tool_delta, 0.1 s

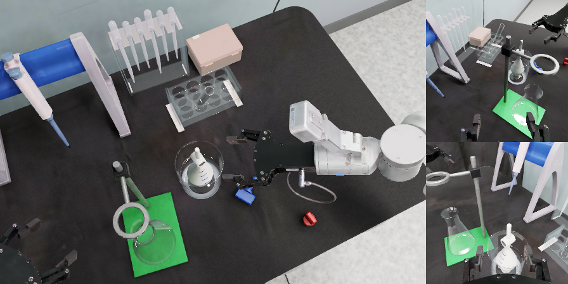R 36 571 212, -93 34 10, 11 0 99, 61. L -239 540 68, 51 50 70, 81 0 -59, 70. Camera 765, 0 92 39, 100 0 0

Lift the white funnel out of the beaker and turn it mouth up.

R499516511507493497490 L500500500500500500500
